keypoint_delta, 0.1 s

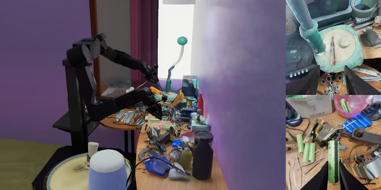R 105 693 1516, 54 82 -20, -38 2 -92, 18. L 106 661 2127, 66 72 -22, -42 11 -90, 44. Camera 810, 0 34 94, 100 0 0

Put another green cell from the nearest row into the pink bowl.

R530498473493499477506498509 L499496502501499496504498504
